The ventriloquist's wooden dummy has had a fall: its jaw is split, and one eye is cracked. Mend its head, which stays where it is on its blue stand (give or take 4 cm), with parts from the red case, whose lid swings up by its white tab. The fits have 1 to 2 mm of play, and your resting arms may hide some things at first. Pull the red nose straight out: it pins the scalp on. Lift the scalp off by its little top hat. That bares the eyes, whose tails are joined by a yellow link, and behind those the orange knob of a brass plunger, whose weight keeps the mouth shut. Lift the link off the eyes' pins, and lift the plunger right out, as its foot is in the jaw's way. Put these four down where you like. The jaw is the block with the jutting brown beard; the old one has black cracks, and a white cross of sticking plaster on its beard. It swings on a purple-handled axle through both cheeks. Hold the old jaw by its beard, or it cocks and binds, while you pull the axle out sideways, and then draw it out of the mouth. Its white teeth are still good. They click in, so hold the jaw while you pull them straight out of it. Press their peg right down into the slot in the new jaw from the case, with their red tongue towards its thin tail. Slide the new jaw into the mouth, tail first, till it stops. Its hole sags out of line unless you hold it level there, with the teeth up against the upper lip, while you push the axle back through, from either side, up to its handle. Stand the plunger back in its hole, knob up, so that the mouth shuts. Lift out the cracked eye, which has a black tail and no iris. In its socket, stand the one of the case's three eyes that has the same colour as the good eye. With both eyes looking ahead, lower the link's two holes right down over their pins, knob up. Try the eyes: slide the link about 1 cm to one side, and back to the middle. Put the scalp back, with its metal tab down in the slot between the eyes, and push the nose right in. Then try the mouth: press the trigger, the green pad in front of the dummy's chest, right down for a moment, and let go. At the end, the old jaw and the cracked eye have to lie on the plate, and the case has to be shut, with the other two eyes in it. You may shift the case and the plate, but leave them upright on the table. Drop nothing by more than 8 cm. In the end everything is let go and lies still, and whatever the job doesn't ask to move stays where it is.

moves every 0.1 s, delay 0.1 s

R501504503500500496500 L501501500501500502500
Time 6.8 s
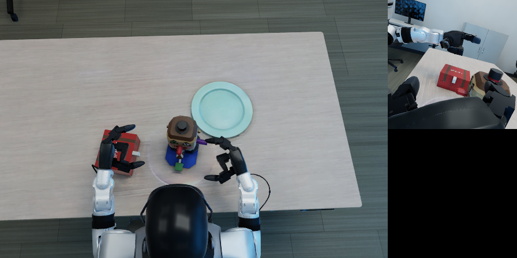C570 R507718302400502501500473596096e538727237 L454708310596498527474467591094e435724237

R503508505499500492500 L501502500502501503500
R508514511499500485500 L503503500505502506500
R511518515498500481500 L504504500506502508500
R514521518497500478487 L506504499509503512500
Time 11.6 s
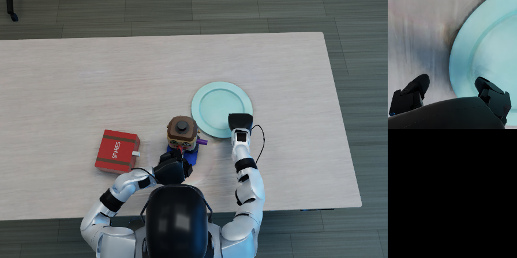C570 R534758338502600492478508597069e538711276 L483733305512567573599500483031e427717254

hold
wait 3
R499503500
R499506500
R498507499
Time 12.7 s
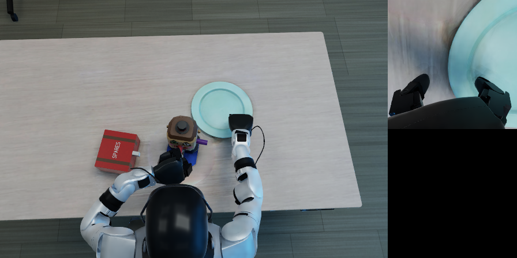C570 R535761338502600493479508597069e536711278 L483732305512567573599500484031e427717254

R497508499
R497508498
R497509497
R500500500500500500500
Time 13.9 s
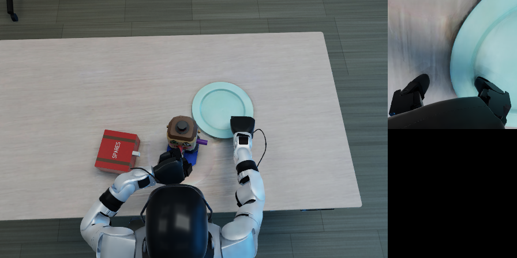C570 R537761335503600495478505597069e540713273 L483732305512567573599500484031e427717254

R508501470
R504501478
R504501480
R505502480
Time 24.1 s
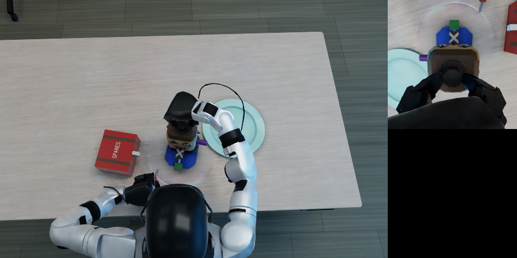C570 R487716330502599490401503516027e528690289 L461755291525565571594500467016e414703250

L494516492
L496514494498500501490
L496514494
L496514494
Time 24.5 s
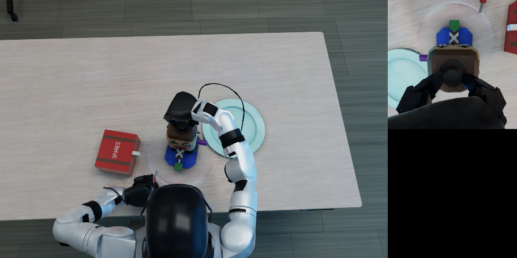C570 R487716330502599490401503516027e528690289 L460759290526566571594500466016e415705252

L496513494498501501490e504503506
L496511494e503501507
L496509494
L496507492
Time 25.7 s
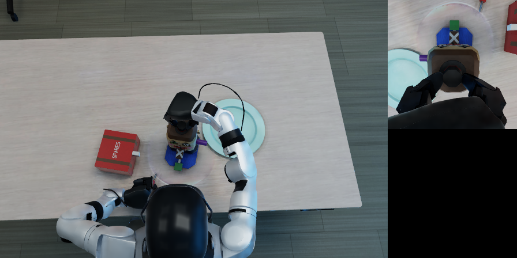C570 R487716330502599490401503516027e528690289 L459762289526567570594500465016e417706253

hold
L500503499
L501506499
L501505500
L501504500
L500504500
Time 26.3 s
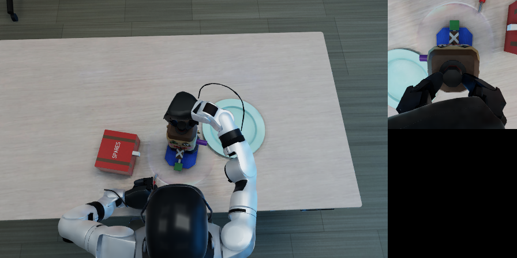C570 R487716330502599490401503516027e528690289 L459763289525567569594500466016e417707253

L501505500
L500500500
L500500500500500500490
hold
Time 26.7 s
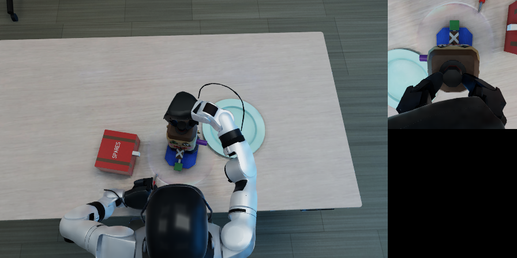C570 R487716330502599490401503516027e528690289 L459763289526566570594500465016e418708253

hold
hold
R500495499 L500501500500500500518
R500488500 L500501500500500500518
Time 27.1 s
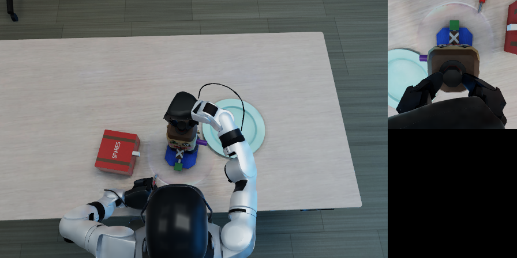C570 R487716330502599490401504516027e528690290 L459763289526566570594500465016e417707253

R500480500 L499492497500500500515
R500473501 L498484493500500500510
R500466503502500502490 L500480491499499499510
R500462504503501503490 L502482491498498498509e491483501
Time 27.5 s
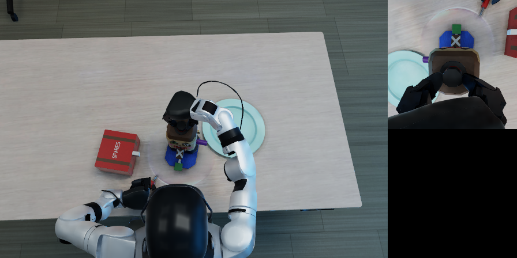C570 R487711329505599488401507514027e528688290 L457760288524567570594501467023e415704253

R505458503501503504490 L502484494495493496510e493486501
R510455501499505504490 L500485497493487494509
R509465501500504504490 L500490499495490495508
R517475495499504504490 L500491502495490495508
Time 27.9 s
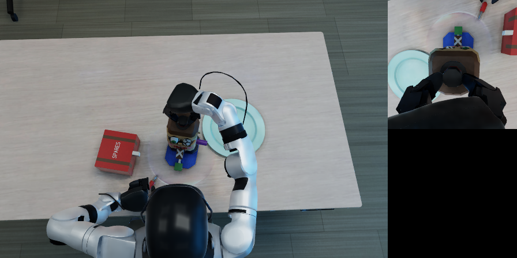C570 R489700329504599486402506516027e529684290 L457755286520570568597495477028e412700252

R527480489499505504490 L498490506494488495507
R528481488499505504490 L497490506494487495506
R523490483499504505490 L498491506494488495506
R522500480499505505490 L498492507494488495506
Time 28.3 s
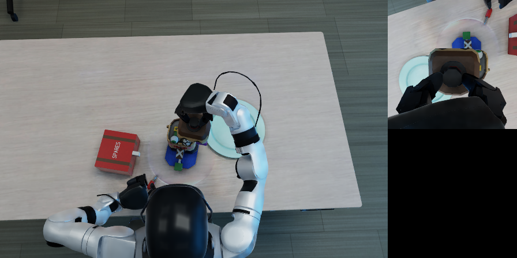C570 R500699323502598479403506522027e539687287 L456753288513575565599489494029e411698251

R524505477499506505490 L497491509494487495505
R515508476500505505490 L497491509494487496505
R509513476500505505490 L497492509494488496505
R506517477501505505490 L498492508494488495505
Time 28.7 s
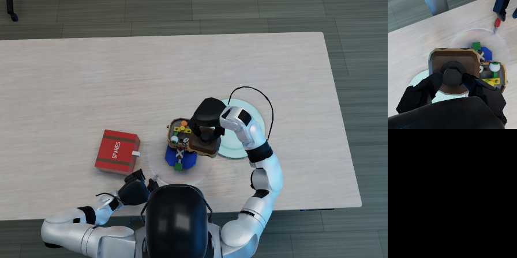C570 R506707313498596473404506527027e548695280 L455751291506579561598485510030e411696250

R504508486503505504490 L499494506496491496505
R502509488503505504490 L499493507496491496505
R500515486502506503490 L498493508496490496505
R501523482500507503490 L497491510495488496505
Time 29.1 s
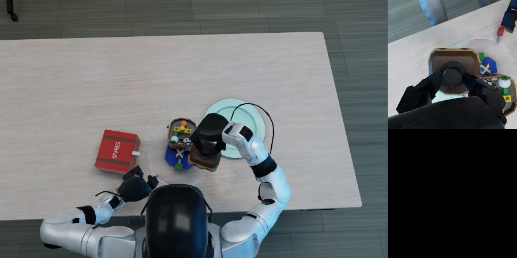C570 R507714306495595469405505530027e553700274 L454750293503582557596482521030e411696250

R501513490502506502490 L498492508497491497505
R499513492503506502490 L499492508497491497505
R498519490502507502490 L499491510497490496505
R497526485501507502490 L498490511496489495505
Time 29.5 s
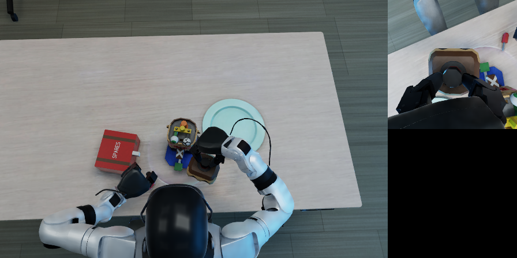C570 R506723299491593465406504535027e556705267 L453748295499586551592481534030e410695250

R498517492502505501490 L498491509498492496505
R497520495502505501490 L498491509498491497505
R497526496501506501490 L498491510497490497505
R496534493500507501490 L498489511496488496505
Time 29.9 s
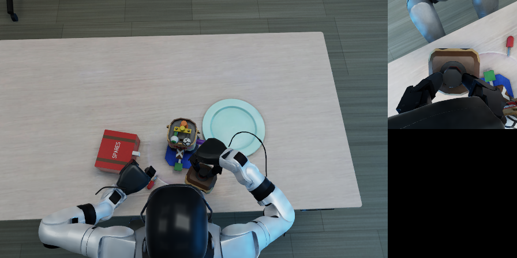C570 R505733294488592463408504540027e556709261 L452747297496589546587480546030e410695251

R498523498501505501490 L499491509498491496505
R501517502502504500490 L498489511497489496505
R502515505502503500490 L497487514495485495505
R502514504 L497485516493482493505
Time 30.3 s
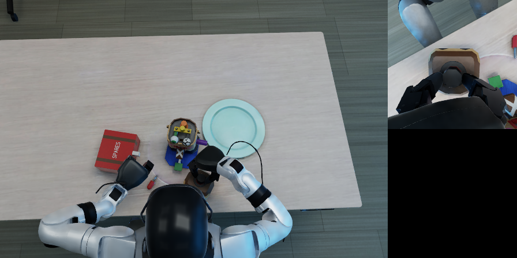C570 R504741292485591462410504544027e556712258 L451745300494592538578481559030e410694251

R502512504 L497485517492481493505
R502508504 L497486517492481493505
R502506504 L497486516493480493505
R502503504 L496488517493480493505
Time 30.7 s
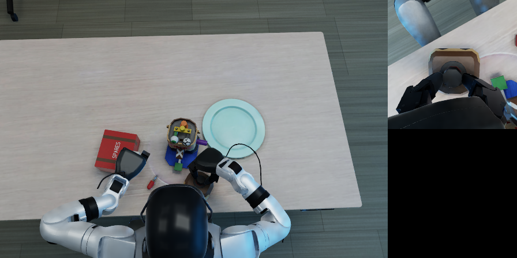C570 R504744292485591461410504544027e555713257 L449742304493597524560484579030e411695254

R502502504 L496488518493480493505
R502500504 L495491519493481494505
R502500504 L495494518494482495505
R502499504 L495496514496486497505
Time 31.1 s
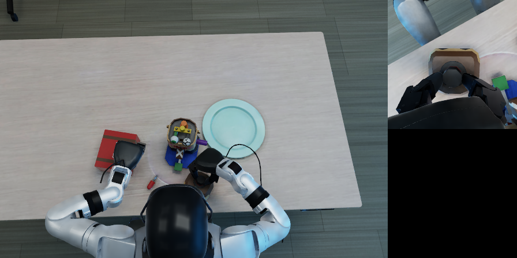C570 R504745292485591461410504544027e555713257 L448741309496599512540491591030e413697257

R502499504 L495497512498488497505
R502499503 L496497512498489497505
R502499502 L497497513498489497505
R502499502 L497497512499490498505
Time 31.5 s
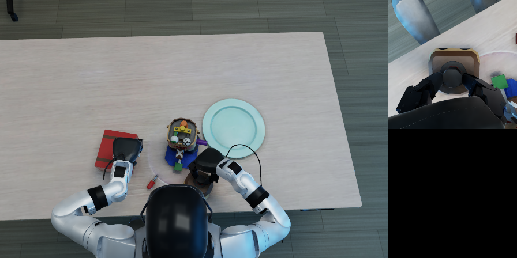C570 R504745293485592463411503545027e555713257 L447743311499600504527496596030e415699260

R501499501 L497498510499490498505
L498498509499490497505
L499496508501493498505
L499493507502496499505
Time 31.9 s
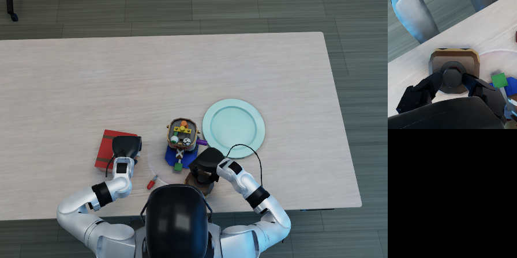C570 R504745293485592464411503545027e555713257 L447744312501600499517501599030e417701261

L499492507503499500505
L500492507504499500505
L500492507504500500505
L500492507504500500505
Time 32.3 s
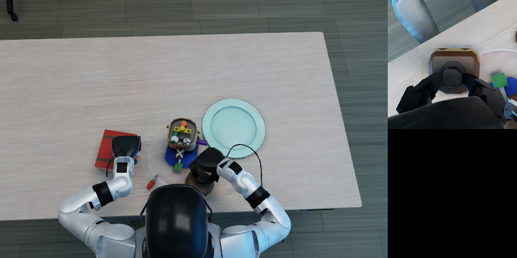C570 R504745293485592464411503545027e555713257 L447744312502600499515501599030e417701262

L500493506504500500505
L499495504503500501505
L499497503502500501505
L500498501501500500505
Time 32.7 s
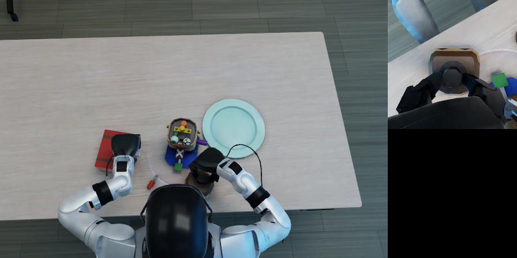C570 R504745293485592464411503545027e555713257 L446742314501600502515498599030e417701262

L500500500500500500505
L500500500500500500505
L500501500500500500505
L500501500500500500505
R500503501 L500500500500500500505
R500505501 L500501499500500500505
R500507500 L500501499500500500505
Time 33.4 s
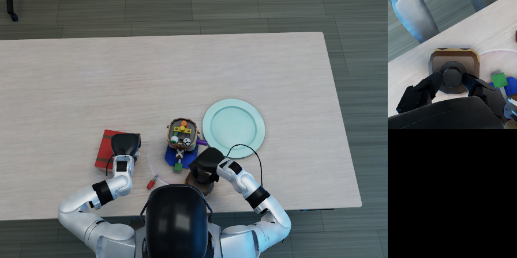C570 R504746293485592464411503545027e555713257 L446742314501600502515498599030e417701262

R498507499 L500501500500500500505
R498507498 L500500500500500500505
R498508498 L500500500500500500505
R500500500500500500490 L500500500500500500505
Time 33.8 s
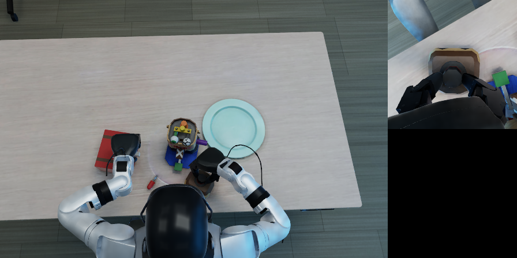C570 R504747294485593465411502545027e555713257 L446742314501600502515498599030e417701262

R500500500 L500500500500500500505
L500500500500500500505
L500500500500500500505
L500500500500500500505
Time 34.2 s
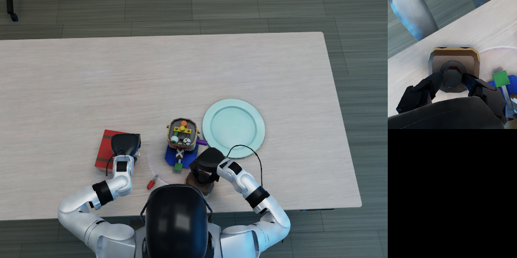C570 R504747294485593465411503545027e555713257 L446742314501600502515498599030e418701262

R500500500500500500519 L500503501500500500505
R500500501500500500519 L500506502500499500505
R500492502500500500516 L500512501500499500505
R501484503500500500511 L500515500500500500505
R500474506502499501508 L499515500500500500505
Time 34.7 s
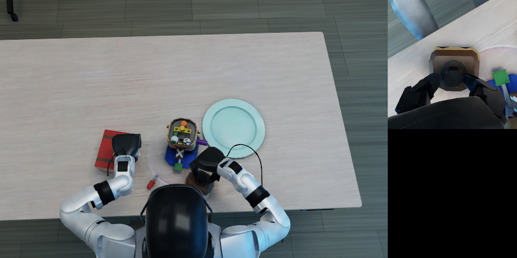C570 R505745294486593465411503545034e555713258 L447746314502600502515497599030e418703262

R500468509503498501507 L499512501500500501505
R496467516505495501496 L500509500500500500505
R492469522505494501500 L500506500500500500505
R492475522505494501500 L500505499499500500505
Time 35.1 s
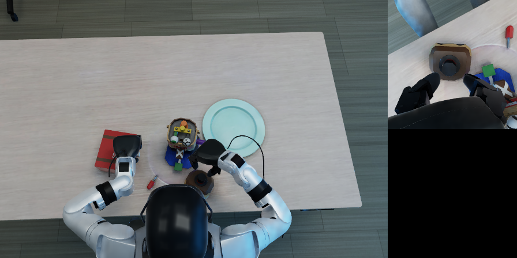C570 R503733301486595471409499541035e554710263 L446749314501600503514497599030e419705262

R490479523504494502493 L500502500499500500469
R488480525505493501493 L500502499499501500469
R487481526505493501495 L501501499500501500480
R488483526505493500491 L500497500500500500489
